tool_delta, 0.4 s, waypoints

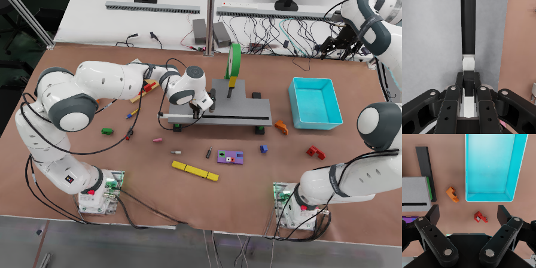R 593 686 674, 0 100 -8, 100 0 -4, 88. L -20 969 547, 0 100 1, -4 1 -100, 15. Camera 1113, 1 91 41, 100 -1 0

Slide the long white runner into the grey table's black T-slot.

L570499501499499500485
